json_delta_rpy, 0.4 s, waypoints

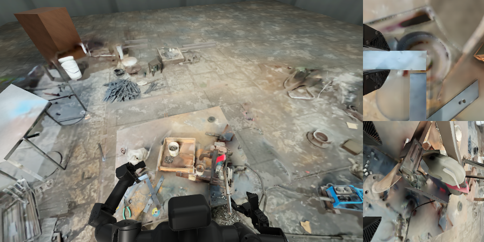R 268 -340 234, 79 19 -58, 24 -97 1, 108. L 463 376 50, 8 -14 -99, -88 -47 0, 32. Camera -62 7 1299, 68 0 -73, -3 -100 -3

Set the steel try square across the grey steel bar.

{"left": {"position": {"x": -35.9, "y": -82.8, "z": 4.0}, "rotation": {"roll": -0.6, "pitch": -0.3, "yaw": 28.2}, "grip": 0.00}}
